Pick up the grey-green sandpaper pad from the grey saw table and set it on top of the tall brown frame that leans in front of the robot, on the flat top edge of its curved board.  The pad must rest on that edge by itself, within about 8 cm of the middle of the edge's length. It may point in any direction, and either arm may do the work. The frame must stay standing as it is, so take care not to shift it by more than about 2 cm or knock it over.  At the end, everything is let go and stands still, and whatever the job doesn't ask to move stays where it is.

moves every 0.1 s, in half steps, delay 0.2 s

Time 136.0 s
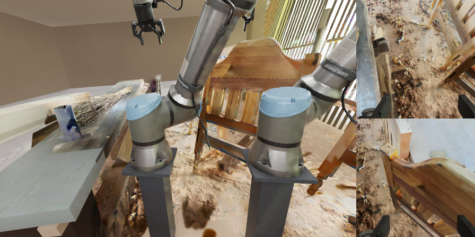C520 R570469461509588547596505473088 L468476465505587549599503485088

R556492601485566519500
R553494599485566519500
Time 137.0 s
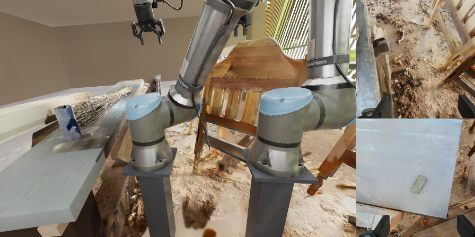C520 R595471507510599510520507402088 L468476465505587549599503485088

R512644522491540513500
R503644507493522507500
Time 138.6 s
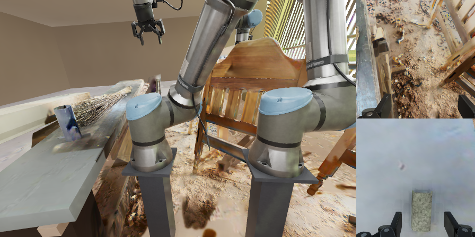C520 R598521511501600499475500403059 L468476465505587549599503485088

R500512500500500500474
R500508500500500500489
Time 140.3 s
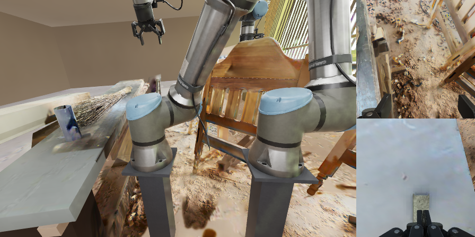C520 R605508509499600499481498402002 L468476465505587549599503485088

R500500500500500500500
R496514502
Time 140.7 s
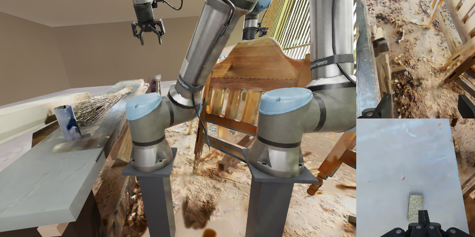C520 R606504507497600498486497401000 L468476465505587549599503485088

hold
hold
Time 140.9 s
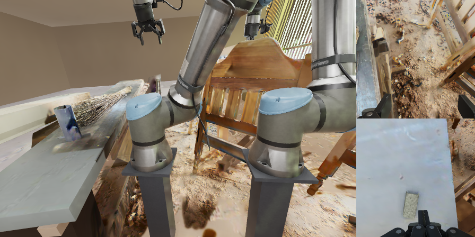C520 R607499505496600497493497400000 L468476465505587549599503485088

hold
R486520510501506498540
R472538517501512496540
R459560526503522492540
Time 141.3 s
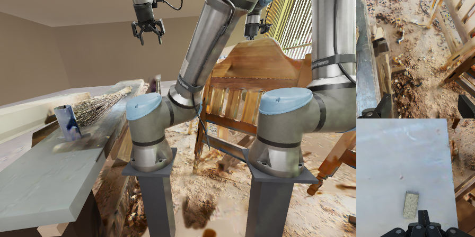C520 R607500505496600497492497400000 L468476465505587549599503485088

R455568528503528492540
R460558524502522494540
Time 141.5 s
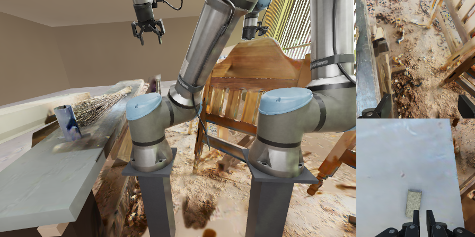C520 R604504507497600498488498401019 L468476465505587549599503485088

R472542517501514496540
R487522508499504497537
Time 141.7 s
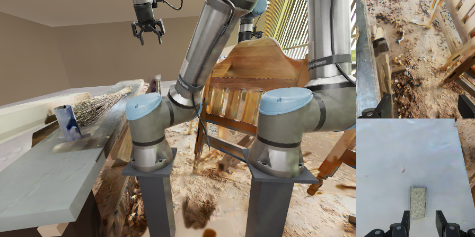C520 R600510509500600499479499402044 L468476465505587549599503485088

R495510504501502498524
R500500500500500500512
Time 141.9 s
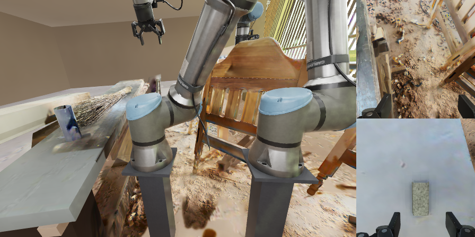C520 R597513511501600499475500403069 L468476465505587549599503485088

hold
hold
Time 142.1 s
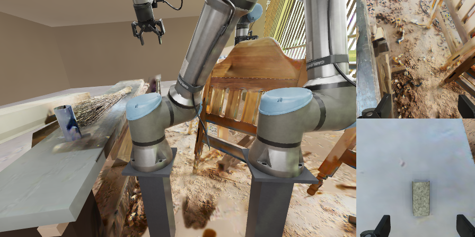C520 R597514511501600500475500403087 L468476465505587549599503485088

hold
hold
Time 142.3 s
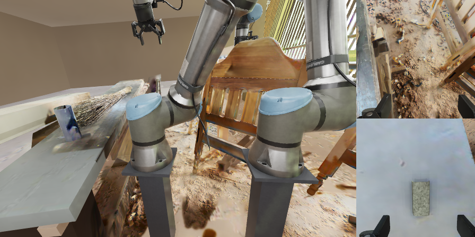C520 R597514511501600500475500403088 L468476465505587549599503485088

R511520498500500500472
R519540496500498500472
R518552495500498500472
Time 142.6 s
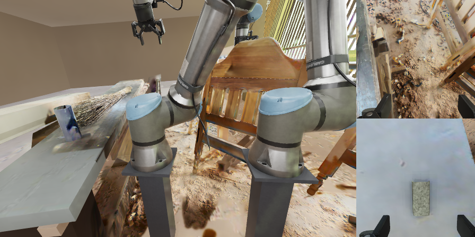C520 R597514511501600500475500403088 L468476465505587549599503485088

R508550498500498500488
R503540499500498500481
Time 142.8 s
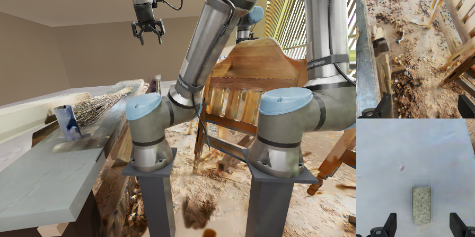C520 R599518510501600500475500403066 L468476465505587549599503485088

R500530500498498499481
R500516500498500499474
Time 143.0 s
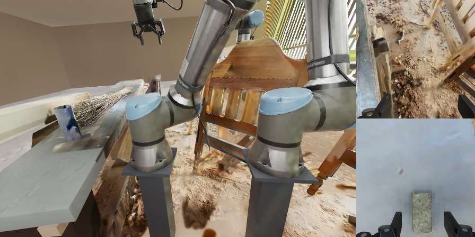C520 R600522510501600500476500403059 L468476465505587549599503485088

R500510500500500500483
R500506500500500500487
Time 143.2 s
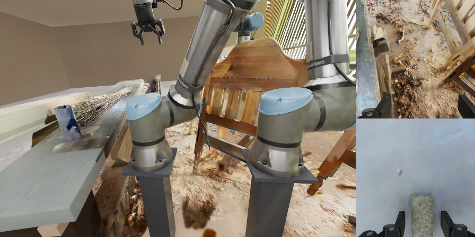C520 R600524510501600500476500403045 L468476465505587549599503485088

R500504500499500502493
R500500500500500500466
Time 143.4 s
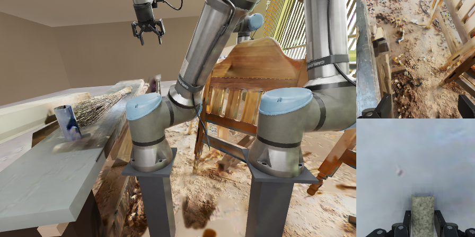C520 R600525510501600500476500403034 L468476465505587549599503485088

R500502500500500500469
R500504500500500500469
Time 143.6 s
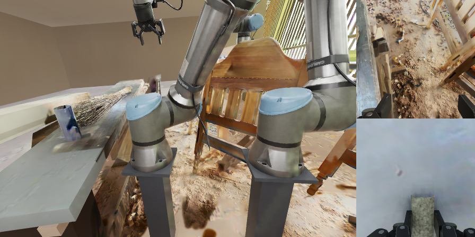C520 R600525510501600500476500403031 L468476465505587549599503485088

R498502499500500500469
R498500499
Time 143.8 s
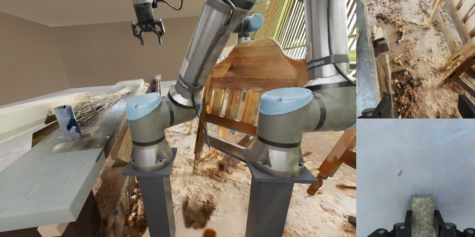C520 R600525510501600500476500403031 L468476465505587549599503485088

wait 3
R500476500
R500450500
R502404494501490503490
